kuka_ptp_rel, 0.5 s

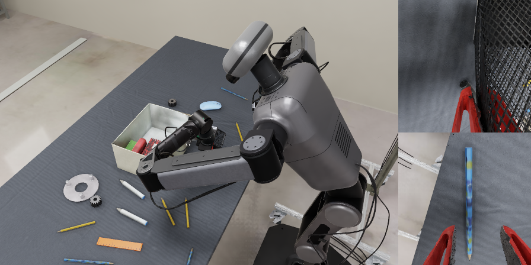R joints -3 101 -16 -46 -87 -23, 124 -324 86, 0 0 -100, 94 34 0, 36. L joints -17 164 -52 33 76 -117, 261 -53 104, -1 -42 -91, 8 -90 42, 5. Camera -111 867 1127, 31 -66 -69, -91 -42 0

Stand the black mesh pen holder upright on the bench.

R: GRIP(35.6)
L: PTP_REL {A1 -1.57, A2 -11.44, A3 -4.97, A4 -26.39, A5 -13.50, A6 -16.14}
L: GRIP(0.0)
